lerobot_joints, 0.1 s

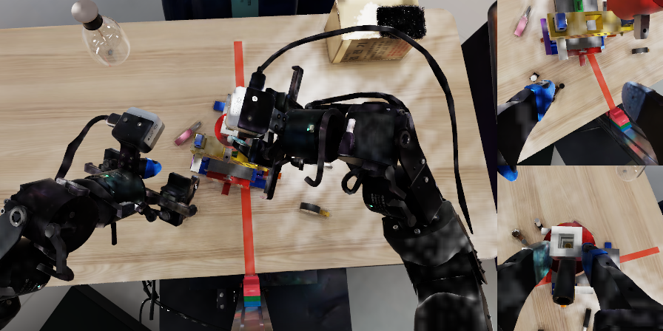R joints 36 25 -28 109 55 32 -75, 310 8 289, 31 70 -65, 95 -29 14, 24. L joints -30 -58 31 127 -76 27 73, 256 97 252, 34 -42 -84, -42 -87 26, 61. Camera 154 1 750, 22 -2 -98, -5 -100 1
{"right_j1.pos": 35.9, "right_j2.pos": 24.8, "right_j3.pos": -27.7, "right_j4.pos": 108.7, "right_j5.pos": 54.7, "right_j6.pos": 32.2, "right_j7.pos": -75.4, "right_grip.pos": 26, "left_j1.pos": -29.7, "left_j2.pos": -57.9, "left_j3.pos": 30.7, "left_j4.pos": 127.0, "left_j5.pos": -75.9, "left_j6.pos": 26.7, "left_j7.pos": 73.2, "left_grip.pos": 64}

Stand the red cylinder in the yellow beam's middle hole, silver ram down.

{"right_j1.pos": 39.1, "right_j2.pos": 24.2, "right_j3.pos": -29.2, "right_j4.pos": 101.3, "right_j5.pos": 61.0, "right_j6.pos": 33.0, "right_j7.pos": -75.9, "right_grip.pos": 0, "left_j1.pos": -29.6, "left_j2.pos": -57.8, "left_j3.pos": 30.6, "left_j4.pos": 127.0, "left_j5.pos": -75.7, "left_j6.pos": 26.7, "left_j7.pos": 73.3, "left_grip.pos": 65}
